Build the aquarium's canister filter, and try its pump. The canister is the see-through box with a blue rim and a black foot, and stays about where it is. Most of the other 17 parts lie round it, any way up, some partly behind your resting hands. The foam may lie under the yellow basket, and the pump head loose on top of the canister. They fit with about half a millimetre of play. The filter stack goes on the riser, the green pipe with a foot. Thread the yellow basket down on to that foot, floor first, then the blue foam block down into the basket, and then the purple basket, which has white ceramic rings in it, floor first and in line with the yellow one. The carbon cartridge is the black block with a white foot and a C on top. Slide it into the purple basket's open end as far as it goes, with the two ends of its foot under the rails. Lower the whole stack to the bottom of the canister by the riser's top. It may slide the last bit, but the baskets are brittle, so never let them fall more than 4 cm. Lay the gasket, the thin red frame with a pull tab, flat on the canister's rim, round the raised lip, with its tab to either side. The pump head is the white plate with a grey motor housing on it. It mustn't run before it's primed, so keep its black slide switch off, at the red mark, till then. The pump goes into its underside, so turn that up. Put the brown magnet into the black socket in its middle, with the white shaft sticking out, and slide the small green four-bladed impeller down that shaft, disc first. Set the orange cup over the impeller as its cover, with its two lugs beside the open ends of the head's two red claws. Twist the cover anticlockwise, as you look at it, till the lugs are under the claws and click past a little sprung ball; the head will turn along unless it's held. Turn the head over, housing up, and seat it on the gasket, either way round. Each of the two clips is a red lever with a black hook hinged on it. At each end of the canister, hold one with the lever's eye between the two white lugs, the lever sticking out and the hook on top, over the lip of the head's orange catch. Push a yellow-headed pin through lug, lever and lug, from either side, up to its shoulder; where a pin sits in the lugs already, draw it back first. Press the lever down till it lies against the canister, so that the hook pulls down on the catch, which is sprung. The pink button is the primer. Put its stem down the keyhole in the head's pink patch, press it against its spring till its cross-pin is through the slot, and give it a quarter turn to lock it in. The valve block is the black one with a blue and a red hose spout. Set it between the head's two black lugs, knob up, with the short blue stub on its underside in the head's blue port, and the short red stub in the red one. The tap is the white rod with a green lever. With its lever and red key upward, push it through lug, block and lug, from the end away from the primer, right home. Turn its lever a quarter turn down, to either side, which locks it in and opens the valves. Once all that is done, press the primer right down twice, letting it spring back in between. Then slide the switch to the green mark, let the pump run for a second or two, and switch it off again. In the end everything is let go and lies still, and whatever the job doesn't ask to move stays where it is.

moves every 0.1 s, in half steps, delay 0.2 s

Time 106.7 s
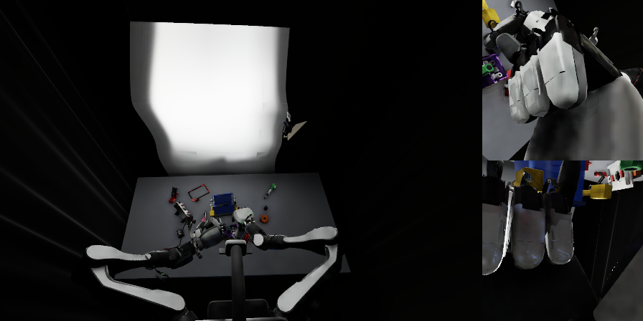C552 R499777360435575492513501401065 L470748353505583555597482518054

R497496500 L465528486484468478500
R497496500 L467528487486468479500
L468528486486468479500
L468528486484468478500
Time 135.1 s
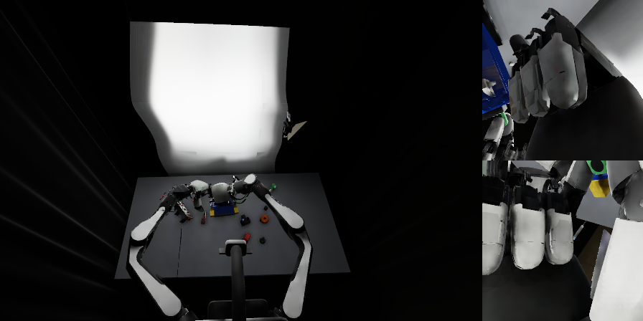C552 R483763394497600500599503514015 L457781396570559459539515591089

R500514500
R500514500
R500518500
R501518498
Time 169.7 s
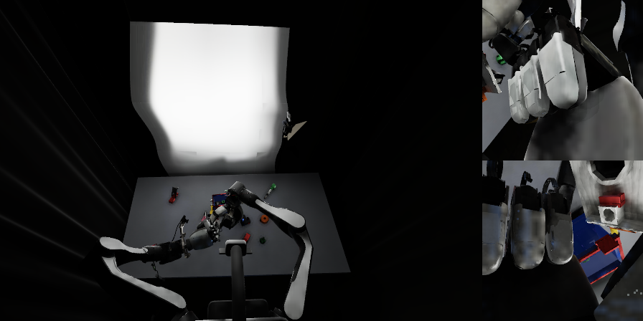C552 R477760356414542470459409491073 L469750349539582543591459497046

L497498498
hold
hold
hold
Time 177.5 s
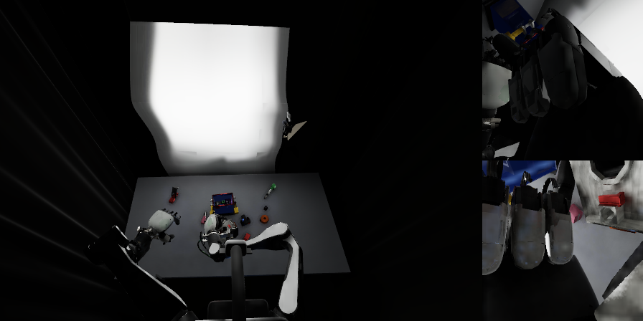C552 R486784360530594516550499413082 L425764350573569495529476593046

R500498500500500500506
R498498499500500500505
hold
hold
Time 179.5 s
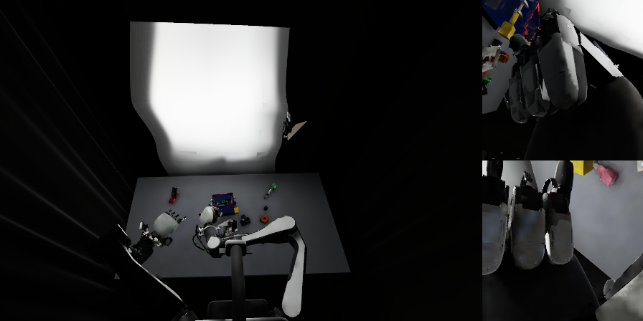C552 R482758360522596518554504416089 L428760350554584507553459574089

R542488564495502514500 L537504491517512508500
R549492565495504514500 L535502494515510506500
R549494567494504515500 L535502497516512509500
R554496571494502515500 L538502493516512509500
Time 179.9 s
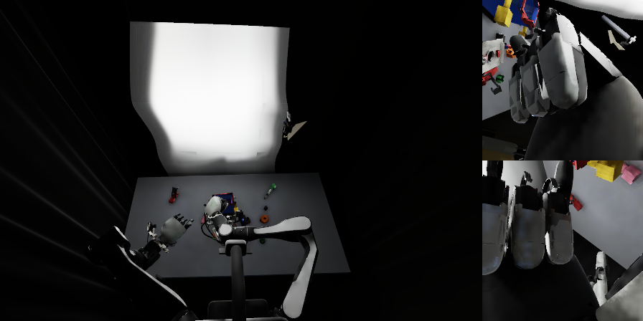C552 R487754370512598516555507417089 L435760349546587516564455562089

R564494571495504516500 L536504492517512510500
R571490569495504519500 L538504493517512510500
R573490566494504518500 L538502493517512510500
R578494559495504516500 L538502493517512510500
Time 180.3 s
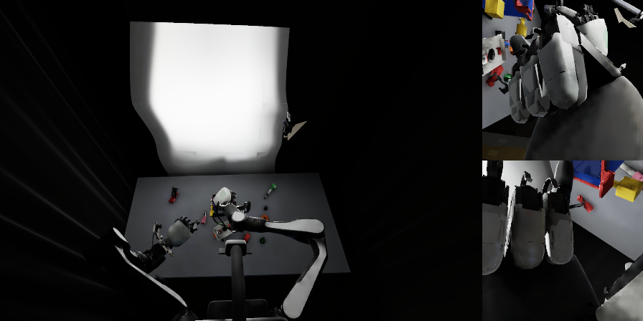C552 R495754380501599511555509417089 L441760349540588524572453551089

R581496556495504516500 L538502493516512509500
R583500550495504514500 L538504493516514509500
R586506545493504512500 L536504495517514510500
R587512541494504511500 L536504495519512512500
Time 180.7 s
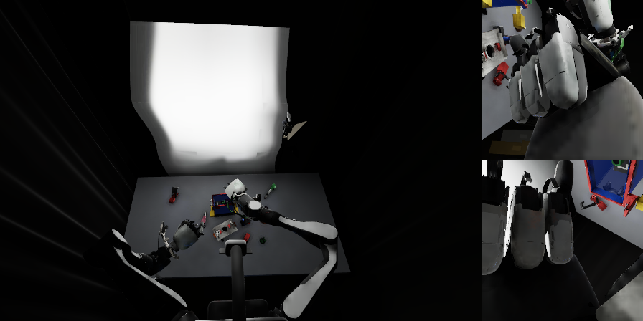C552 R508753391488599506553512416089 L448760349534588534581454537090

R587514538494504511500 L536504495517512510500
R590512533496504509500 L535504494517512510500
R593510530495504506500 L534504495519512512500
R594510528496502505500 L532504497518512513500
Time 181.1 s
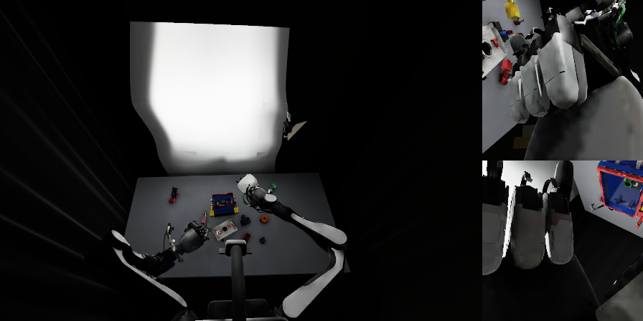C552 R519755397480598502552513415089 L454760348530586542587457526090

R564506518 L522504497510508507500
R564502516498502503500 L522504497510508507500
R570500513498502506500 L527502498516510509500
R583500513498500506500 L532502497517512510500
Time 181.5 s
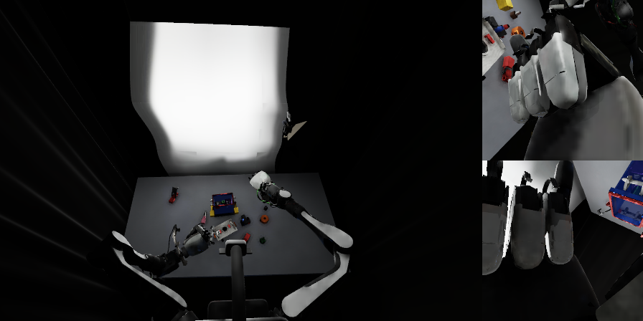C552 R533756402476597501550513414089 L459760348527583549591462515090

R567500511 L521504496510508507500
R573498510499504502500 L517506498511508508500
R574496506499502504500 L518506499517510510500
R579494505499500504500 L522506497519512512500
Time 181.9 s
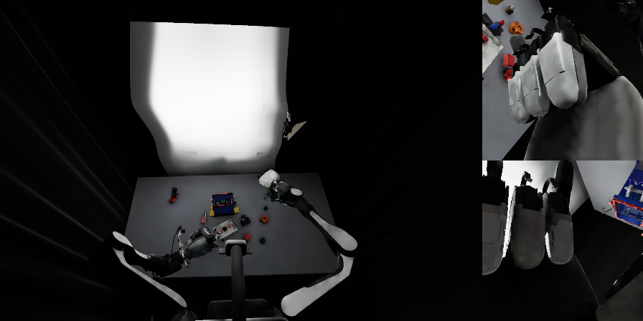C552 R544755404472596500550514414089 L463760347525579556594466506090

R581506506496500502500 L518512496521514516500
R585516507496500499500 L514518498524516518500
R565546504493498492500 L507522498525518519500
R543566503490498487500 L504524498527518518500
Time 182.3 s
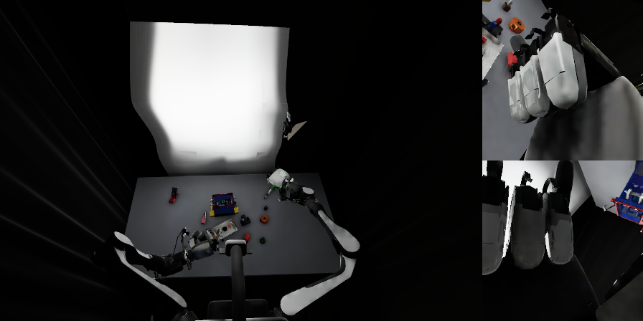C552 R556755404469595498550514415089 L467761347522573565597476494090

R518558499490498490500 L501518498519512512500
R498562496490496493500 L501512498506504505500
R495572494490498493500 L501504498
R498580493490498490500
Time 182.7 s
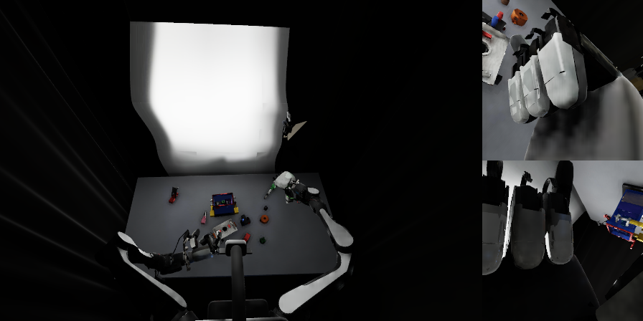C552 R564765405475596492552507415089 L467765347522564573598488482090

R498558493492498494500
R496548495
R496542495
R500544493
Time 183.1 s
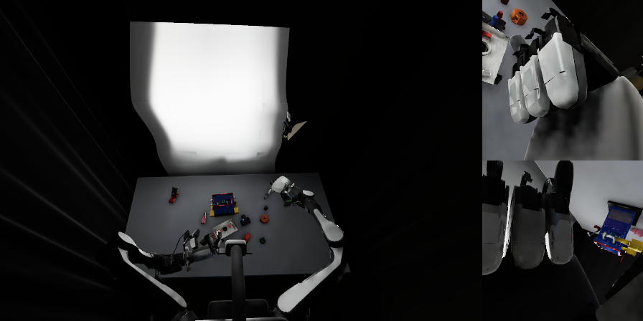C552 R562776404478597488553502415089 L468765347522564573598488482090

R500538493497502498500
R498530493
R496524495
R501522496
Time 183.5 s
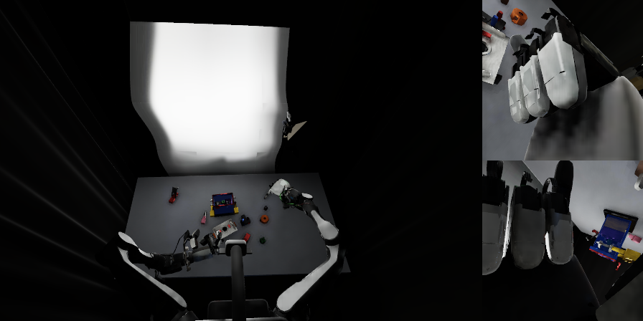C552 R563782404479597488552501415089 L468765347522564573598488482090

R502520497
R501520496
R501520496
R501516496
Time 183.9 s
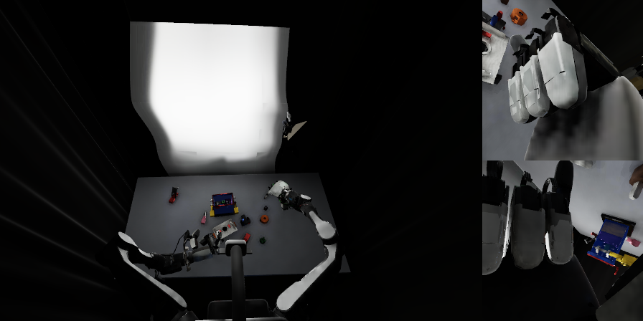C552 R563785404479597488552501415089 L468765347522564573598488482090

R502510497
R502504497
R504502498
R504502498
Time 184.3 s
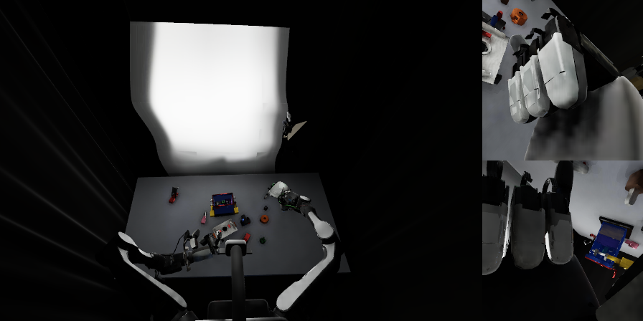C552 R562787403479597488552500415089 L468765347522564573598488482090

R504502498
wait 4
R494496501500510503460
R489492502502520507460
R482492497501526508460
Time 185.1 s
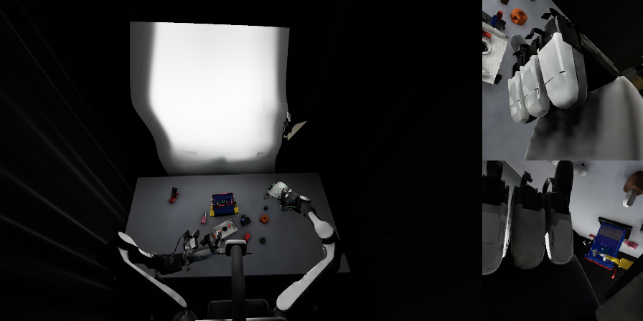C552 R562787403479597488551500414086 L468765347522564573598488482090

R479492494500530510460
R480492490497528510471
R474492488496526512484
R476492489497522510495
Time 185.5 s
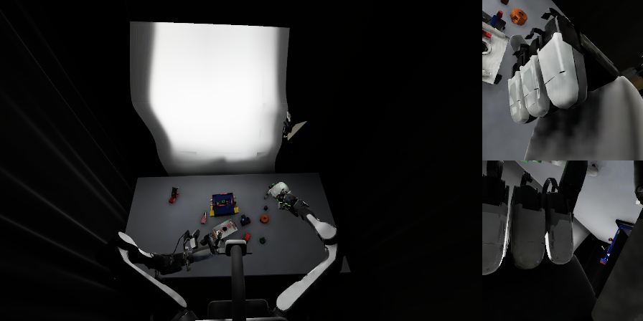C552 R561787403473596494533504406030 L468765347522564573598488482090

R474494488499520512500
R473492492499520512500
R472490494500522513500
R468488496499524514500
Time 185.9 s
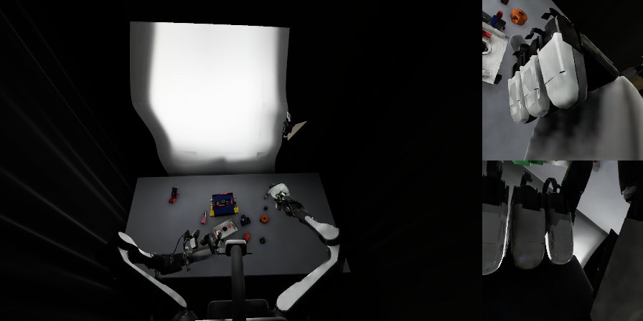C552 R559787401470595498521504402026 L468765347522564573598488482090

R467488497501526516500
R462488497501530516500
R462490494502532514500
R462492491501536516500
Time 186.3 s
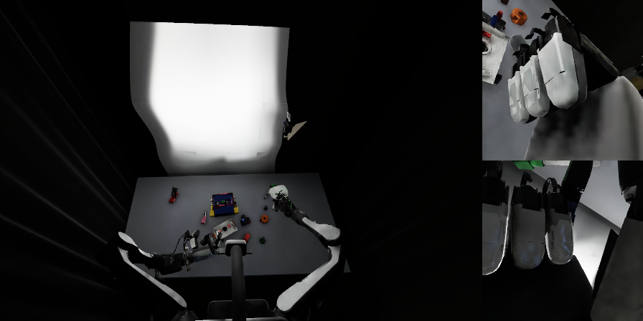C552 R556787400464593504500504400026 L468765347522564573598488482090

R464492491499538514500
R464492491499538514500
R462492491500536513500
R463492492500536513500
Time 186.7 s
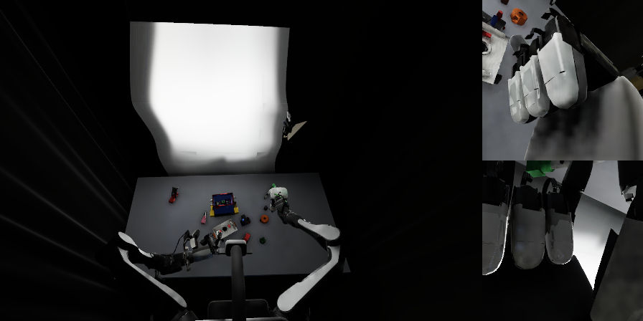C552 R553786398459590514473503404026 L468765347522564573598488482090

R463494492500536513500
R464496495502534511500
R465500496502534511500
R470508500501520508500
